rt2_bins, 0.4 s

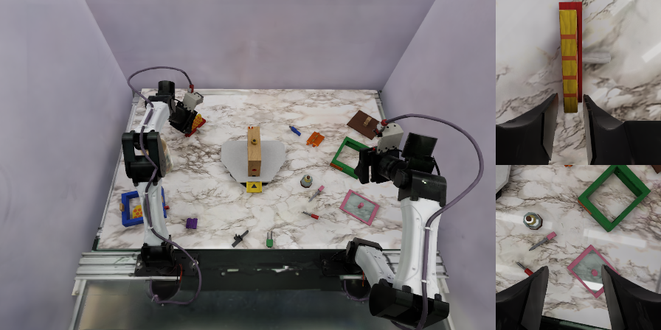R 234 -316 241, 73 16 -67, 23 -97 2, 59. L 531 286 41, 41 -33 -85, -63 -78 0, 27. Camera -162 46 951, 50 -1 -87, -1 -100 1

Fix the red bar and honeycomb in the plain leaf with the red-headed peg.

0 122 141 92 114 146 180 69 119 133 161 130 122 138 168
